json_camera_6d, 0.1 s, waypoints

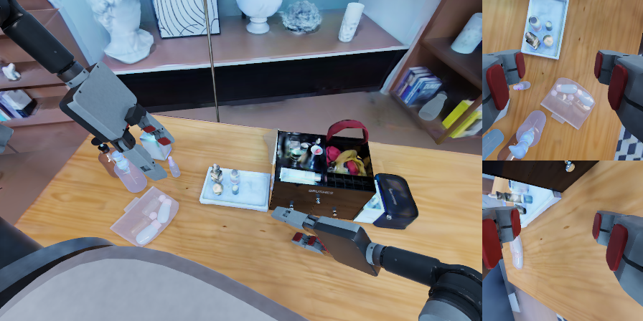R 144 207 727, -54 1 84, 56 75 35, 106. L -215 -7 643, 39 57 72, 0 78 -62, 106. Base. Head 27 52. Camera 790, -1 -62 -79
{"right": {"position": [0.144, 0.207, 0.727], "rotation": [0.629, -0.656, 0.417, 0.556, 0.754, 0.349], "gripper": 0.106}, "left": {"position": [-0.215, -0.007, 0.643], "rotation": [0.920, -0.242, -0.309, -0.002, 0.785, -0.620], "gripper": 0.106}, "base": [0.000, 0.000, 0.000], "head": [0.465, 0.901]}

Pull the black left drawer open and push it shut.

{"right": {"position": [0.171, 0.200, 0.743], "rotation": [0.513, -0.807, 0.292, 0.720, 0.590, 0.364], "gripper": 0.106}, "left": {"position": [-0.216, -0.007, 0.643], "rotation": [0.919, -0.245, -0.309, 0.002, 0.786, -0.618], "gripper": 0.106}, "base": [0.000, 0.000, 0.000], "head": [0.460, 0.899]}
